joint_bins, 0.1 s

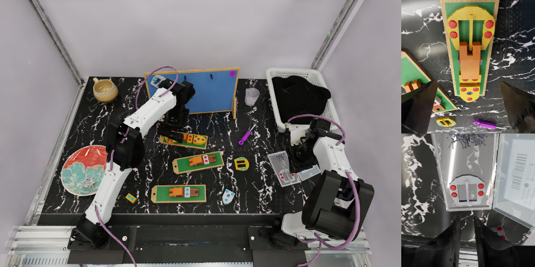R joints -22 83 54 -50 -8 -34, 234 -394 78, 24 6 -97, 22 -97 -1, 15. L joints -31 144 137 -86 -6 -112, 405 40 68, 2 12 -99, 99 -16 0, 84. Camera -124 -21 889, 54 -2 -84, 0 -100 2

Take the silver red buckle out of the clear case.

128 128 128 129 128 128 42 128 127 128 128 128 128 255
